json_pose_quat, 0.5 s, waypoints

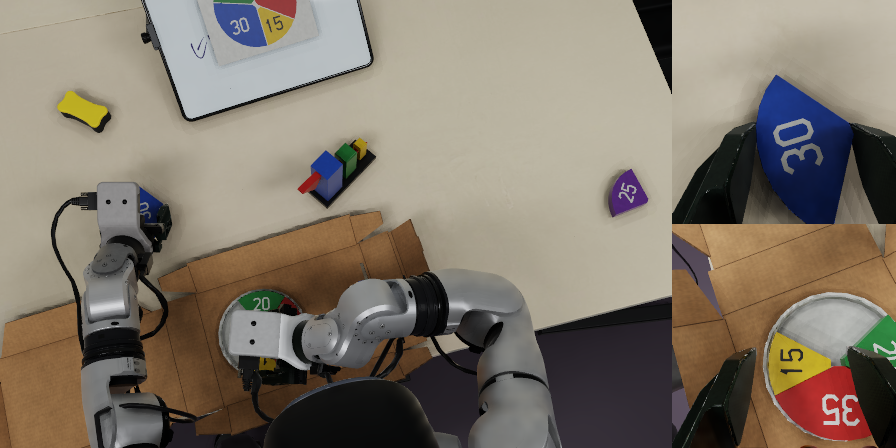R 202 71 57, 19 61 -77, 95 -31 -1, 55. L 438 178 16, 73 -22 -65, -27 -96 2, 51. Camera 63 10 929, 29 -8 -95, -27 -96 0
{"right": {"position": [0.202, 0.071, 0.057], "rotation": [0.204, -0.763, -0.549, -0.273], "gripper": 0.055}, "left": {"position": [0.438, 0.178, 0.016], "rotation": [0.065, 0.900, -0.122, 0.413], "gripper": 0.051}}

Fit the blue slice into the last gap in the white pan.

{"right": {"position": [0.225, -0.001, 0.074], "rotation": [0.204, -0.775, -0.514, -0.308], "gripper": 0.054}, "left": {"position": [0.411, 0.165, 0.061], "rotation": [0.064, 0.899, -0.127, 0.413], "gripper": 0.041}}
